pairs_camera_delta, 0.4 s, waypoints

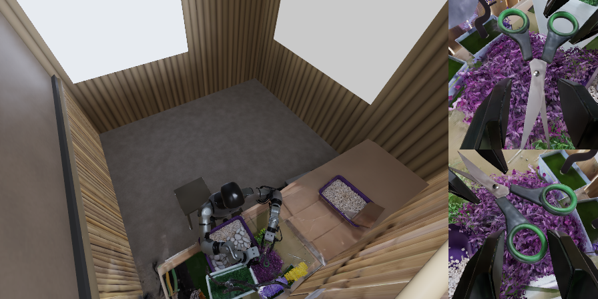R 185 609 1158, 78 34 52, 18 68 -71, 34. L 239 576 1196, -30 95 -10, -91 -26 32, 39. Camera 1433, 0 -60 -80

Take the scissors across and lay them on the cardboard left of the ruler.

R: position x=-1 y=+0 z=+1 rotation rx=+0.2 ry=-0.2 rz=+0.1 grip=-14 | L: position x=+1 y=+1 z=+1 rotation rx=+0.2 ry=+0.4 rz=+0.0 grip=-39
